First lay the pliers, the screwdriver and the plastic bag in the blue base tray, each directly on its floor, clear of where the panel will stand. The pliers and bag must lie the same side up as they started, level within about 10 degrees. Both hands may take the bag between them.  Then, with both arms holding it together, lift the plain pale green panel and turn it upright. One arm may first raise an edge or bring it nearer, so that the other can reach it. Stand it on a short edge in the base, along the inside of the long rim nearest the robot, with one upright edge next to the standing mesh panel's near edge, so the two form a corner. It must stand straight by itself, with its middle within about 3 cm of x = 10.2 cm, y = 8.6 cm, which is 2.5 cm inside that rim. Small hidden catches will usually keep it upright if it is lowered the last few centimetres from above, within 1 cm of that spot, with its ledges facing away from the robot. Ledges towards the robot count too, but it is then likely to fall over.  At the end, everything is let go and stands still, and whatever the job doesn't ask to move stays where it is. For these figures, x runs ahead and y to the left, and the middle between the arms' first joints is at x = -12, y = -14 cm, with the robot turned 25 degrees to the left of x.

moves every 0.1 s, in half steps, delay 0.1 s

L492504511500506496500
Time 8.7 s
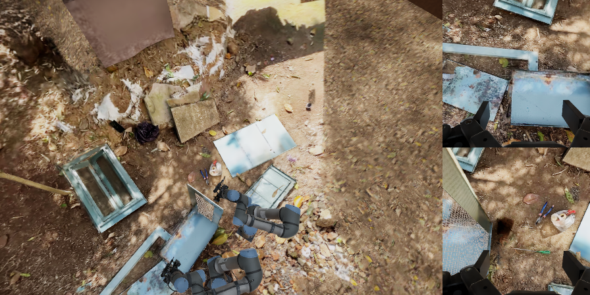C566 R489954351462588528557498582087 L403950216456586524553503585087

L475516541501524486500
L455534581504544473500
L448550613505558468500
L454556616503554469500
L468544588502540478500
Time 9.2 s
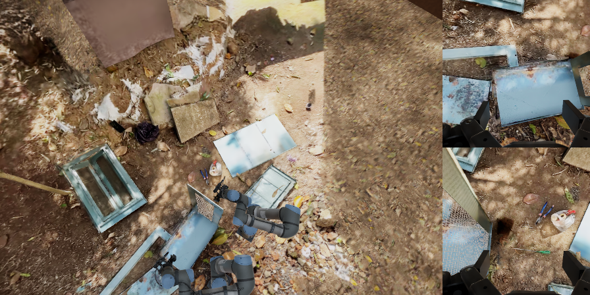C566 R489954351462588528557498582087 L395958233482592536576490564087

L485522544500518488500
L498504513501506497500
hold
hold
hold
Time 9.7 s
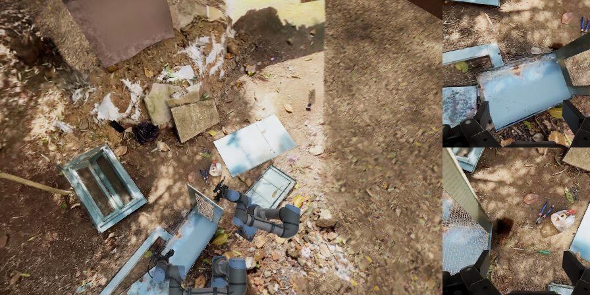C566 R489954351462588528557498582087 L393961239490592537580486558087

hold
L494498506
L477502521501508502500
L454506545501520502500
L434516575504532503500
L418526604505540504500
L408542632506546506500
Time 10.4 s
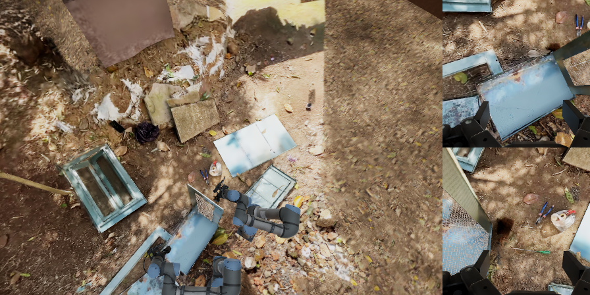C566 R489954351462588528557498582087 L383963251495591540589486544087

L405560661507552508500
L412584689507556508500
L425608714508560507500
L445630733508562507500
L469652745508562507500
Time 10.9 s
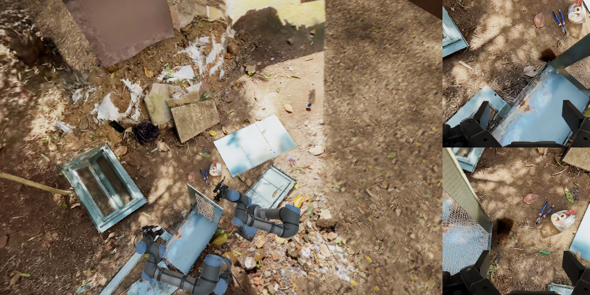C566 R489954351462588528557498582087 L364983294509589545600490500087

L500668746511560508500
L528680740510558506500
L552682722510554506500
L568676700509550504500
L578662669509544504500
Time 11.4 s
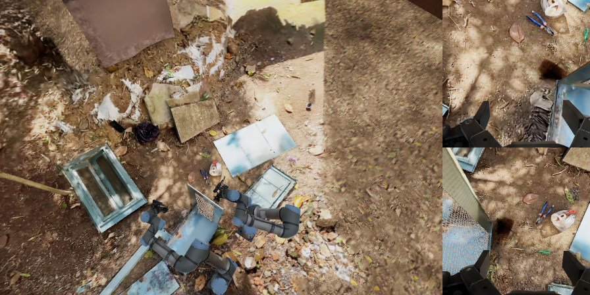C566 R489954351462588528557498582087 L370999346524586544590497456087

L575640634508536502500
L564610597505526502500
L541568559503516501500
L520532528501508502500
L507510508
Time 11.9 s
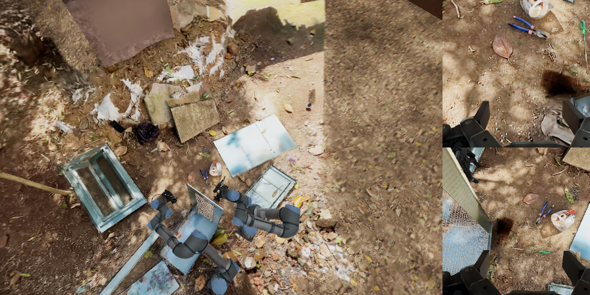C566 R489954351462588528557498582087 L382999366532585542580500440087

hold
L502504499
hold
hold
R501510511498504501500
R507538535491516505500
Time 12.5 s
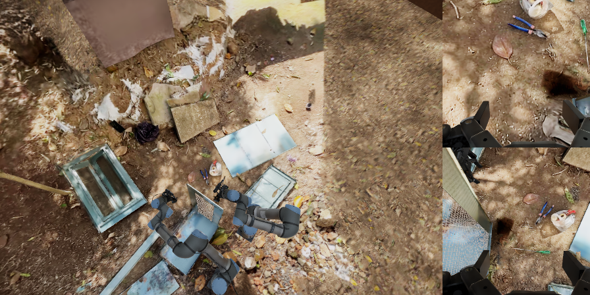C566 R489954351462588528557498582087 L382999367531585542580501440087

R518574570482532510500
R536602595478542514500
R551606602477544517500
R558594589482540517500
R544564560486528512500
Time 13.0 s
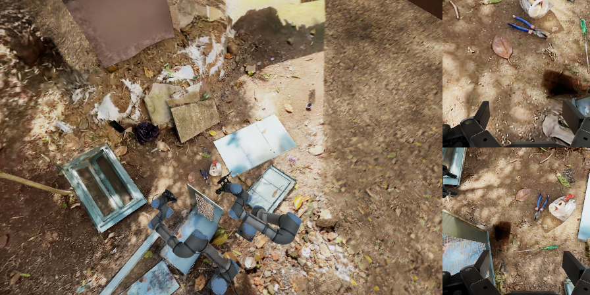C566 R496972368460588526575515564087 L382999367531585542580501439087

R523532526494514506500
R506508506
hold
hold
hold
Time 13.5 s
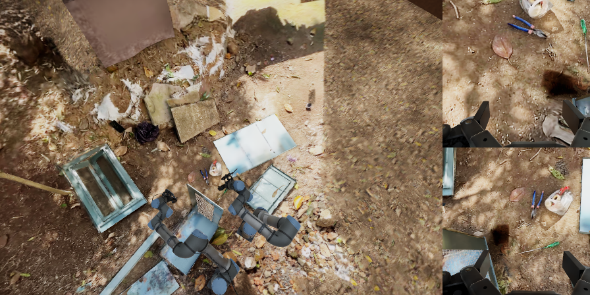C566 R500978374459588526580520556087 L382999367531585542580501439087

R496502505
R486504517
R472512531504502498500
R454518550
R440530565506504499500
R427540579506504499500
R417554591508506498500
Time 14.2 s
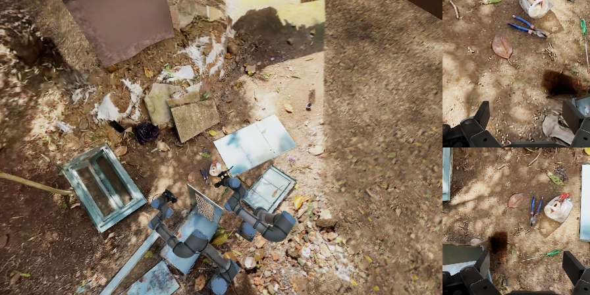C566 R489983385461587530582518555087 L382999367531585542580501439087

R408568598507508496500
R402586604507508496500
R397604604508508498500
R397624604510508497500
R401642602510510497500
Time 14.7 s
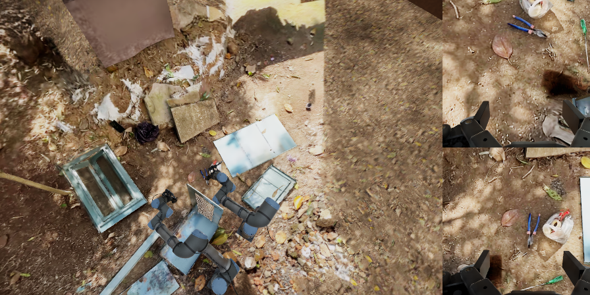C566 R467999408465585538585512551087 L382999367531585542580501439087

R407658596510510497500
R414674588510510497500
R425686575510508497500
R438694566510508497500
R453700553511510499500
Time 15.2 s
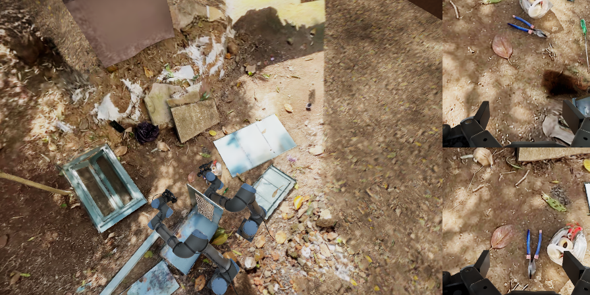C566 R448999428470583547589507546087 L382999367531585542580501439087

R467702541511510499500
R482698526510510497500
R495690516508508498500
R508678507508508498500
R518664499506506499500
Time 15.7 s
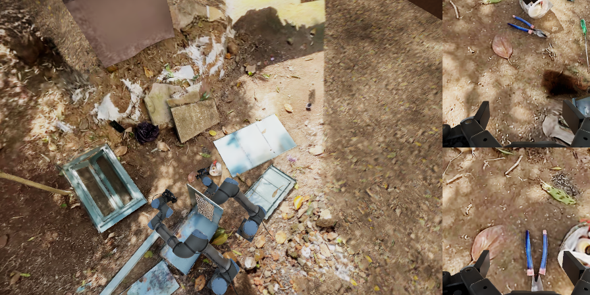C566 R445999434474579555592502539087 L382999367531585542580501439087

R523644492506506499500
R524624489506506499500
R524598489504504500500
R520572491504502500500
R513544495
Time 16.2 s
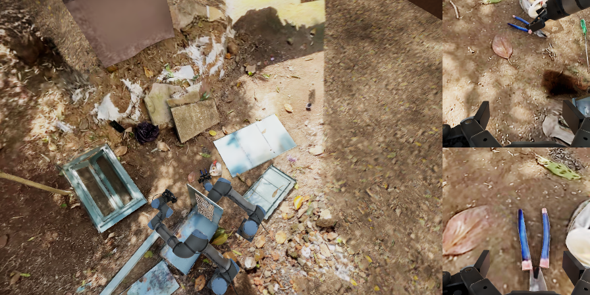C566 R449999432477577559593500536087 L382999367531585542580501439087

R506522499
R502506499
hold
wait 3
R500512504500502500500
R499522510500504500500
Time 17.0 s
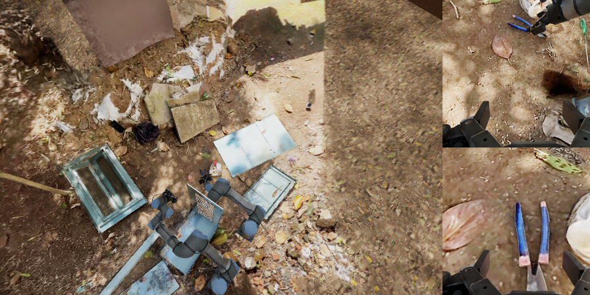C566 R450999432477576560593500536087 L382999367531585542580501439087

R498530517500506500500
R500524513
R502524512499504498500
R502526512499504498500
R501530518500506500500
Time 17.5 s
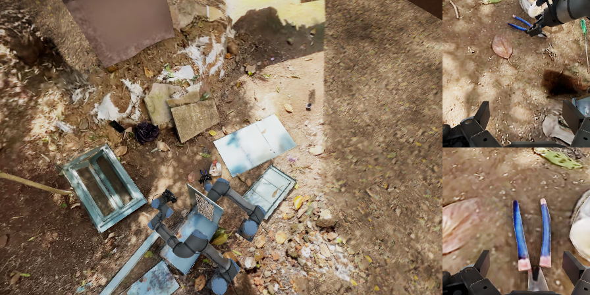C566 R450999435479577561595500532087 L382999367531585542580501439087

R500524513
R500524513500504500500
R500524513500504500500
R500530516500506500500
R502524512
